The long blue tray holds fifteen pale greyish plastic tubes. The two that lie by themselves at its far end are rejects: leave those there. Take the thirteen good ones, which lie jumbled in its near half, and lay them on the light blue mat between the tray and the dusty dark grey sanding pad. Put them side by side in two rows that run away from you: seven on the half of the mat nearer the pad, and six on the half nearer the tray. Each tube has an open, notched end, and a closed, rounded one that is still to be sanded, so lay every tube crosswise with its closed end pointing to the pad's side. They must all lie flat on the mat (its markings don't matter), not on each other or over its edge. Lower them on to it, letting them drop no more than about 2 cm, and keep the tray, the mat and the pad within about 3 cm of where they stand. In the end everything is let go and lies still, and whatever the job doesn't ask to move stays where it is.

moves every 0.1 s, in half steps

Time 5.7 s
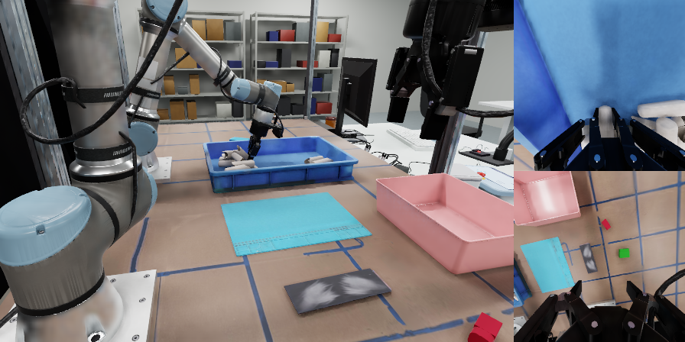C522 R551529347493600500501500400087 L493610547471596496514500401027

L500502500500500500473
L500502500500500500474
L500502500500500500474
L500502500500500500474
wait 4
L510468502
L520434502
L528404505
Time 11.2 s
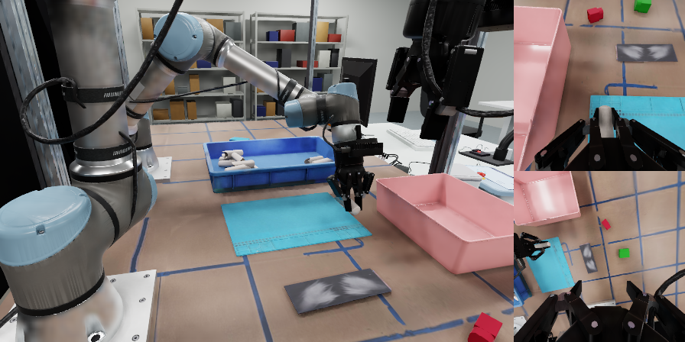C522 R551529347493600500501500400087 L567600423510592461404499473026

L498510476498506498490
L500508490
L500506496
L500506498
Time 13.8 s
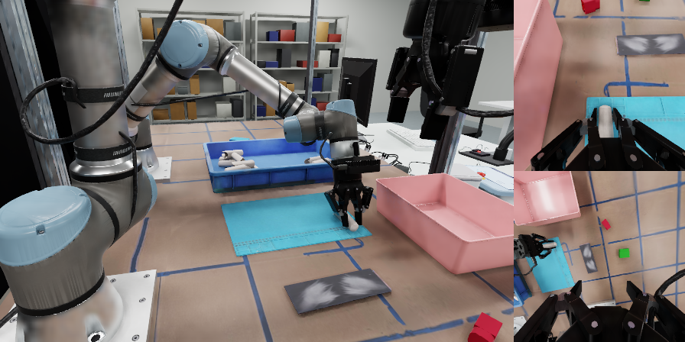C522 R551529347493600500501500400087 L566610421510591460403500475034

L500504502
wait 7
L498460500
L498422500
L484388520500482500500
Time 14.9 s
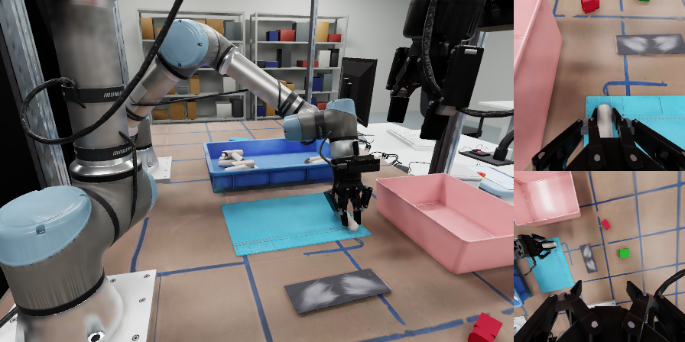C522 R551529347493600500501500400087 L566610422509591461403499475032

L473360540498466498500
L457354563500452498520
L443354581500442500520
L453388565500454498520
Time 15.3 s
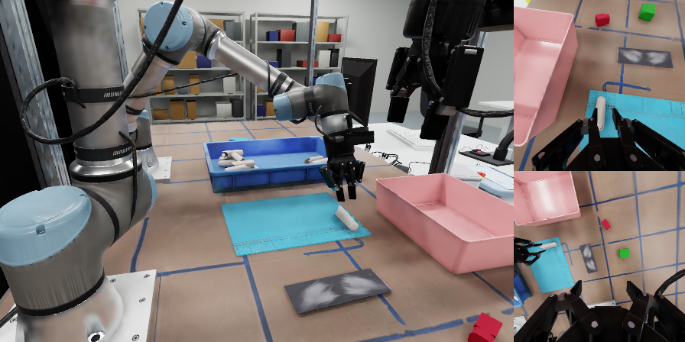C522 R551529347493600500501500400087 L562592428516591463409500459038

L465422547500468498520
L480454528500482498508
L490474514500490498500
L496484506
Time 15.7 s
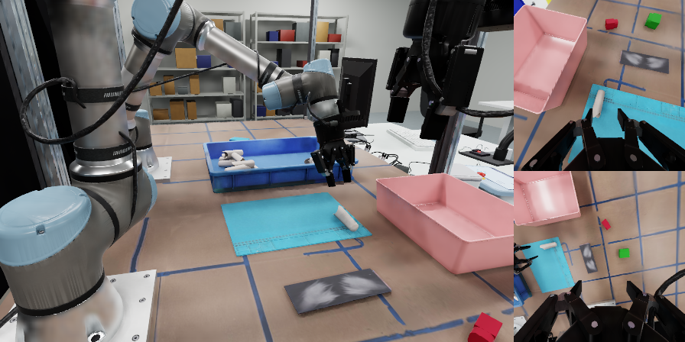C522 R551529347493600500501500400087 L558585432520591465413500450052

L500490502
L500492502
L502492500
L502492500
L502492500
L502492500
L502492500
L502492500
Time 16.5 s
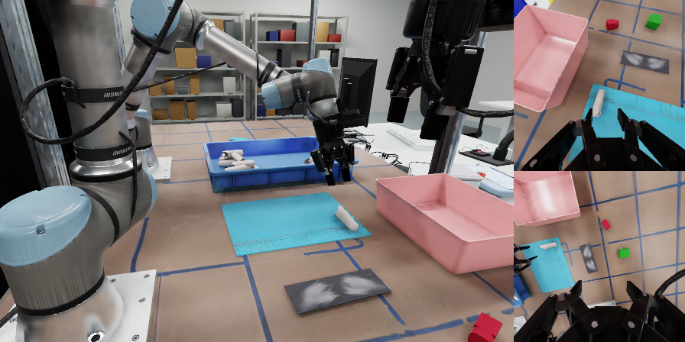C522 R551529347493600500501500400087 L558584433521591465414500449052

L500494500
L500496500
hold
hold
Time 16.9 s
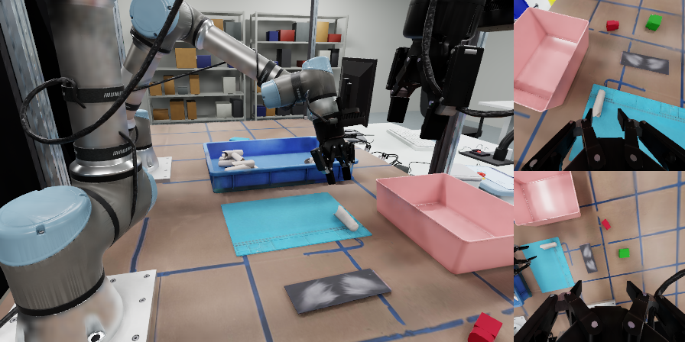C522 R551529347493600500501500400087 L558584433521591465414500449052

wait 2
L500502502
L498502510500494504500
L496500522498488506500
L493500536498480510500
L489498552498470512500
L487496568498460516500
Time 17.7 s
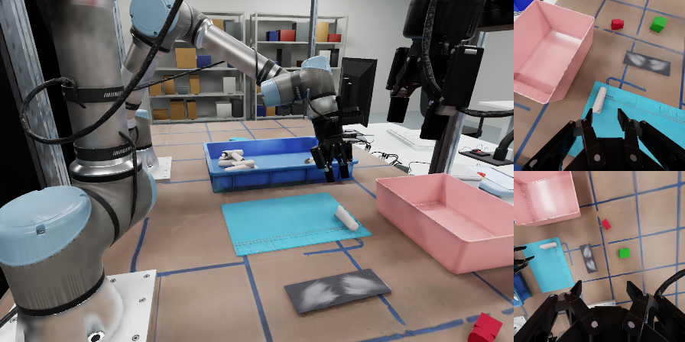C522 R551529347493600500501500400087 L558583436521592466418497443052

L483496584498450518500
L478496598498442520500
L472496610496434522500
L466496619496426524500
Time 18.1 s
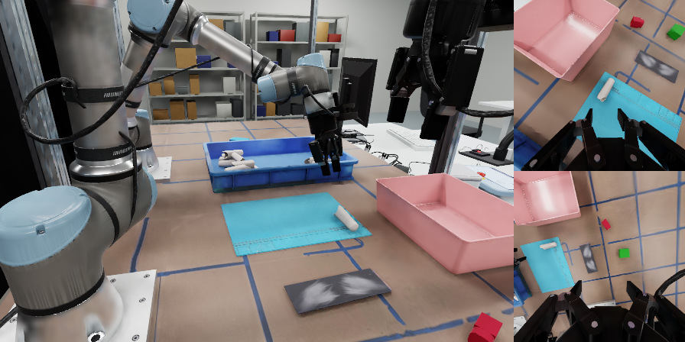C522 R551529347493600500501500400087 L556583446521593469431492428052

L458496629496420526500
L452496637495412528500
L443496643493406530500
L435498647493402530500
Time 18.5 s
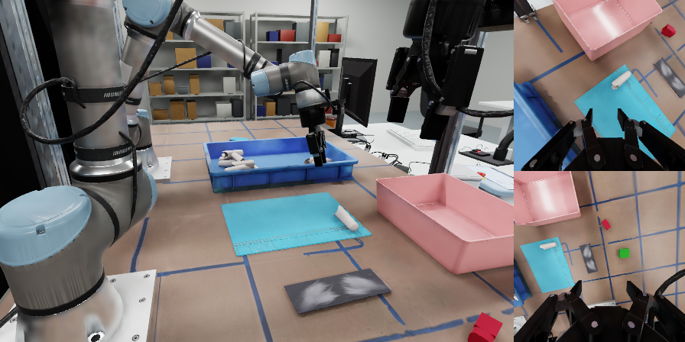C522 R551529347493600500501500400087 L550582463521595475465483408052

L427498649493398530500
L421500651493394530500
L413502648493390530500
L405504646495388528500
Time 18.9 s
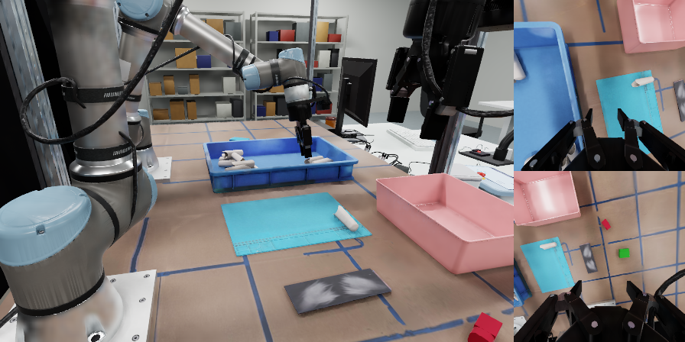C522 R551529347493600500501500400087 L541581481519596481510479403052

L399508644495386528500
L393510640496384526500
L388512634496384526500
L384512626496384524500
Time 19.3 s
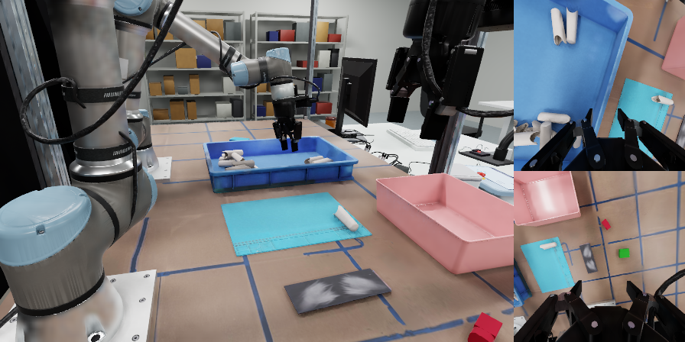C522 R551529347493600500501500400087 L529582498515598487556481419052

L382514620498386524500
L380516612498386522500
L380518604498390520500
L380520594500392518500
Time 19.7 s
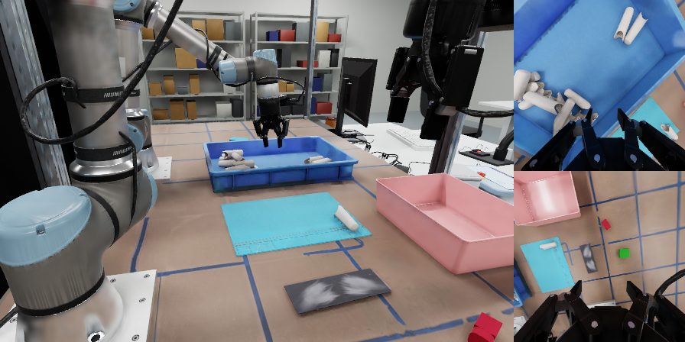C522 R551529347493600500501500400087 L517584511512599492585486449052

L382520586500396518500
L385520576500400516500
L389520568502406516500
L395520560502412514500
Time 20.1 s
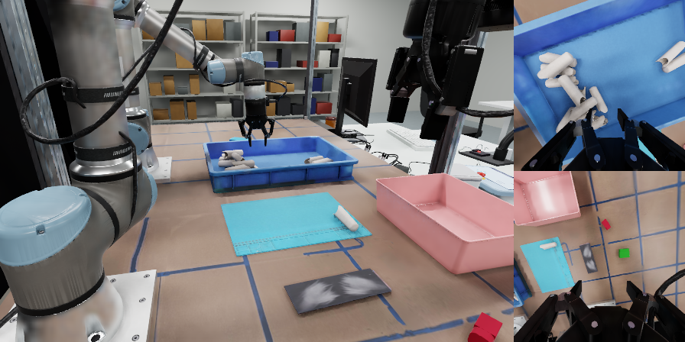C522 R551529347493600500501500400087 L503586521507600496599492490052

L403520552502420512500
L411520544502426512500
L419520537502434510500
L429518531502444508500
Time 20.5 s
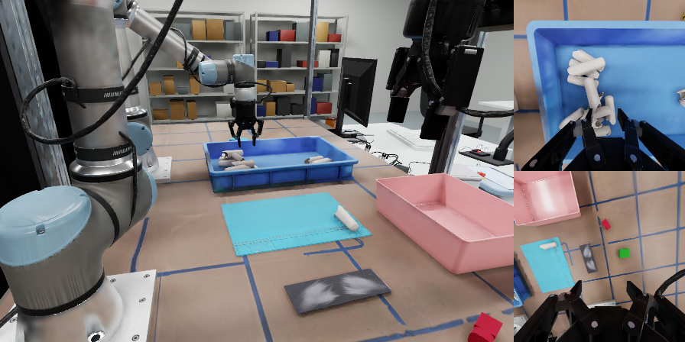C522 R551529347493600500501500400087 L491588528503600499597498526052

L440514525502452508500
L452512519502462506500
L466508513502474504500
L478506508500484502500
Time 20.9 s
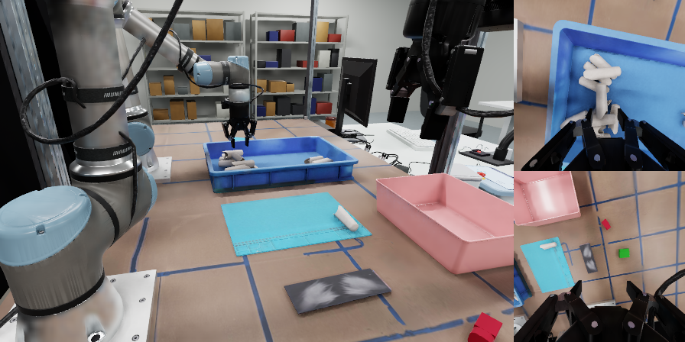C522 R551529347493600500501500400087 L485589530501600500591499542052

L486504504500490502500
L492504502
L496502500
hold
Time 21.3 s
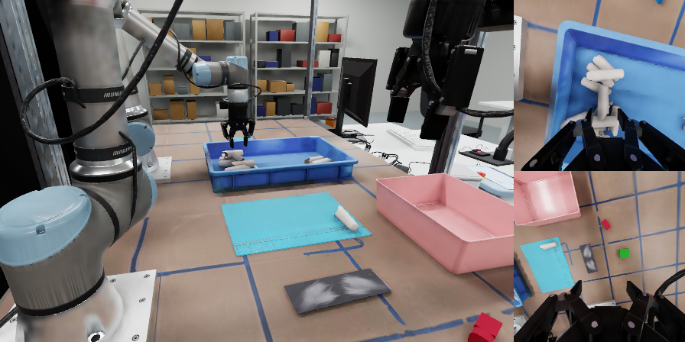C522 R551529347493600500501500400087 L484590531500600500589500545052

hold
hold
L498514500
L498526502
L498538502
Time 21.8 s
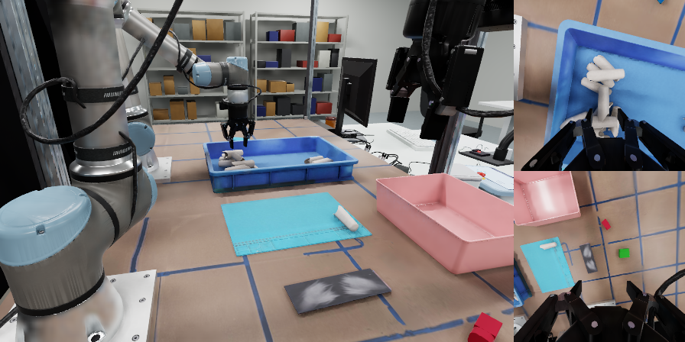C522 R551529347493600500501500400087 L484591531500600500589500545052

L498536502
L498540502
L498542500
L498546500
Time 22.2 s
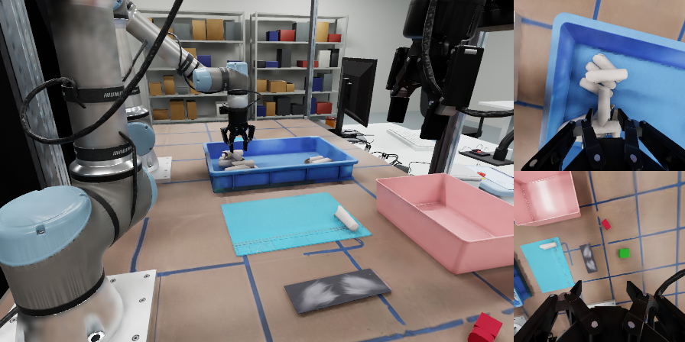C522 R551529347493600500501500400087 L484595531500600500589500545052

L500548500
L500550500
L500550500
L500538500500500500460
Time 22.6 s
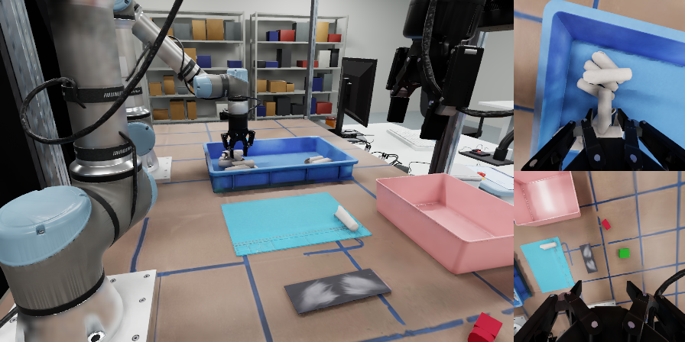C522 R551529347493600500501500400087 L484601531500600500589500545052

L498526500500500500460
L498516500500500500460
L498508500
L498506500500500500460
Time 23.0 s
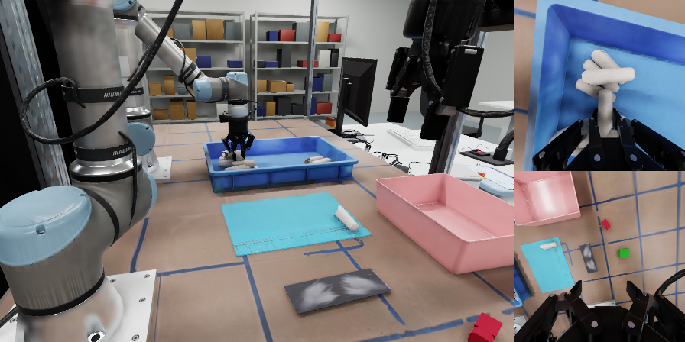C522 R551529347493600500501500400087 L484603531500600500589500545030

L500504500500500500470
L498504500500500500470
L498504500500500500470
L498504500
L498504500
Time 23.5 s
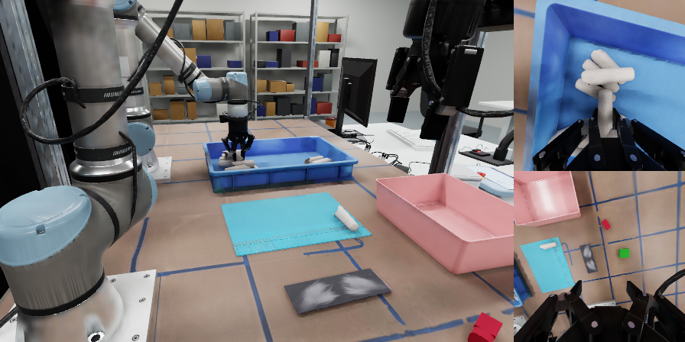C522 R551529347493600500501500400087 L484603531501600500589499545030

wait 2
L498468500
L498434500
L498414500
L502404500
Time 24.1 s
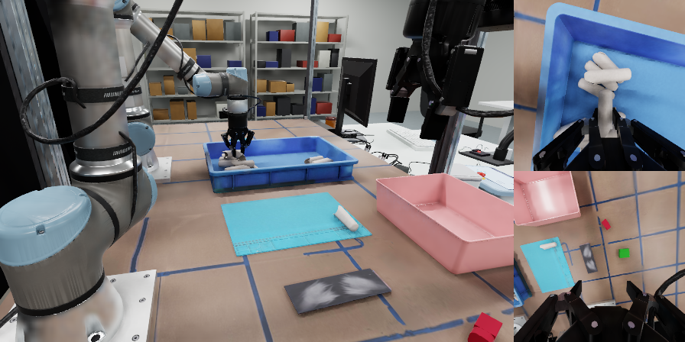C522 R551529347493600500501500400087 L483599531500600500589500545030

L508410488500516500490
L516416476500532500490
L525420462500548500490
L531422455500558500490
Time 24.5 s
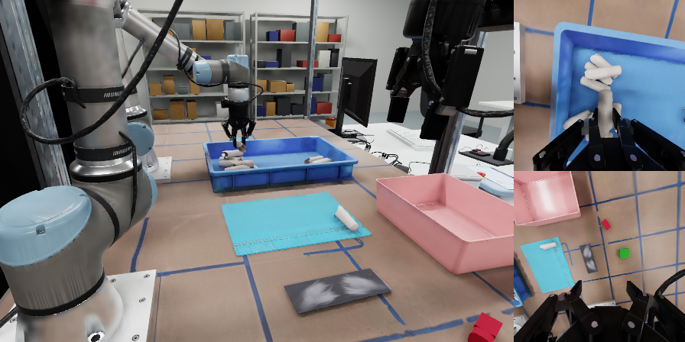C522 R551529347493600500501500400087 L484588529500600500592500538030

L525442462500548500490
L518460474500534500490
L510478484500520500490
L506488492500510500490
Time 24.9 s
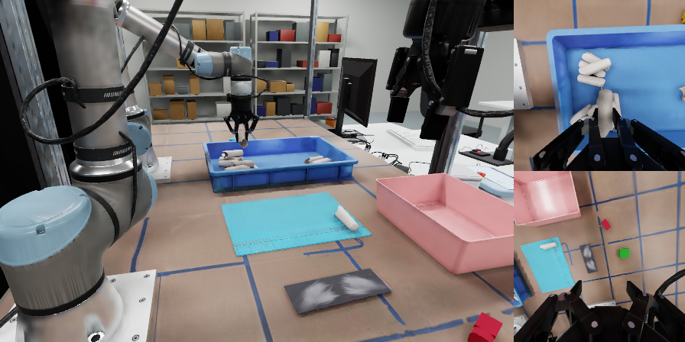C522 R551529347493600500501500400087 L487582525500600500598500520030

L502494496
L502496498
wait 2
L504498500
L508496498500508500490
L516496494500514500490
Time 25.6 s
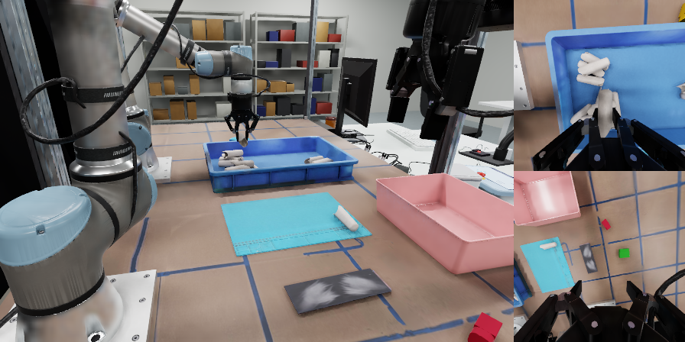C522 R551529347493600500501500400087 L488581525500600500598500518030

L526494490500524500490
L536494485500534500490
L548492479500544500490
L558490473500556500490
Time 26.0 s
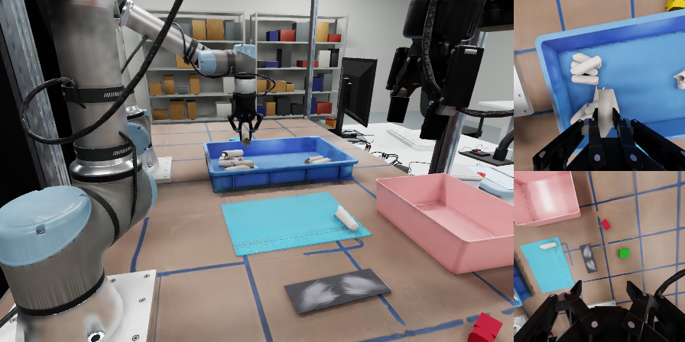C522 R551529347493600500501500400087 L492580523500600500600500505030

L569490465500564502490
L579490457500574502490
L587490450500582502490
L595492442500588502490
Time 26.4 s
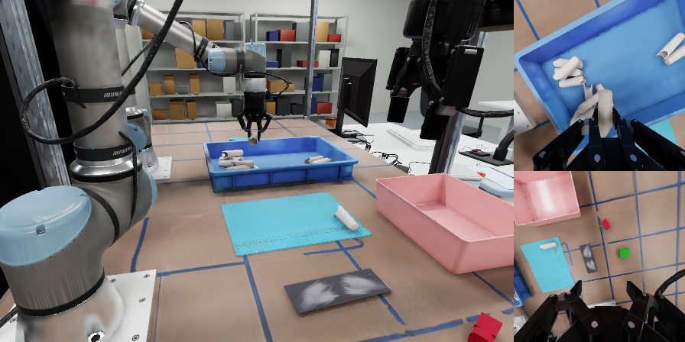C522 R551529347493600500501500400087 L501579518500600500597500476030

L601494434500596502490
L605498424500602502490
L610502416500606502490
L612506406500610500490
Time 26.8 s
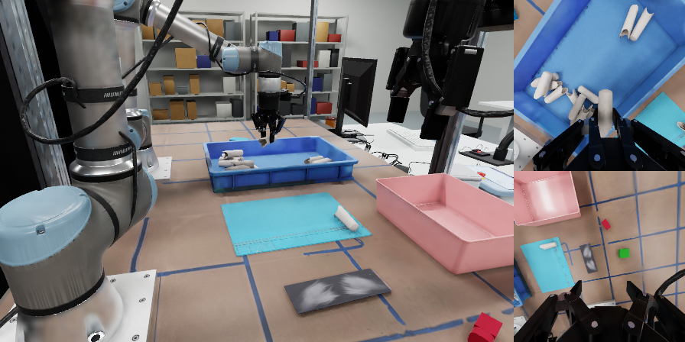C522 R551529347493600500501500400087 L513578510499600500579501439030

L612510396500614500490
L612516386500618502490
L608520376500620502490
L606526368500622502490
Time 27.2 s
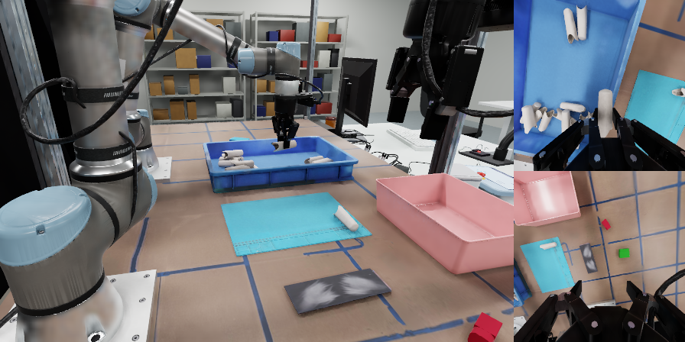C522 R551529347493600500501500400087 L527579497499600501542501409030

L601530360500622502490
L595536354500622502490
L587540350500620502490
L579544345500618502490
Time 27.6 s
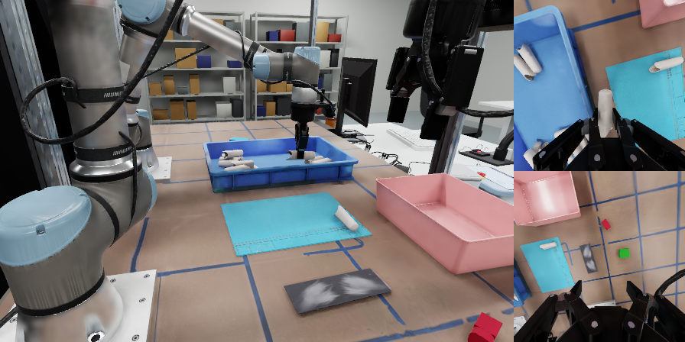C522 R551529347493600500501500400087 L538583480499600501492501400030

L571546343502616502490
L563550343502612502490
L555552345502610502490
L547552349500604502490
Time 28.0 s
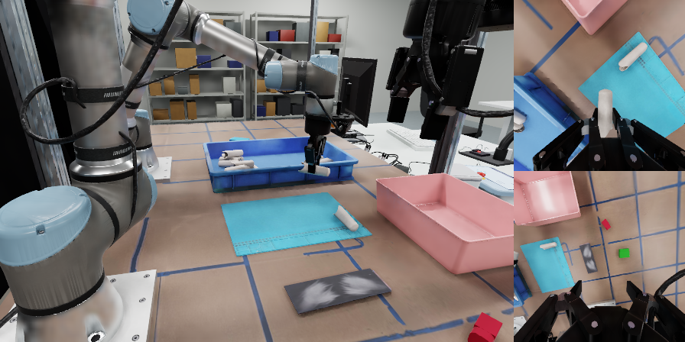C522 R551529347493600500501500400087 L547588461499600502448502415030

L539554353500600504490
L530552361500594504490
L522552368500586504490
L516548378500578502490
